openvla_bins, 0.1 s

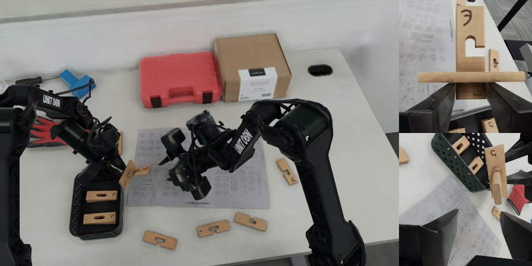R -87 99 890, -78 30 56, -46 -87 -18, 43. L -214 109 917, 70 64 32, -15 56 -81, 28. Camera 949, 0 -56 -83

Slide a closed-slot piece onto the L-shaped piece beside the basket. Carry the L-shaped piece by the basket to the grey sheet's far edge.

128 134 129 118 137 131 137 128 130 128 123 116 122 0
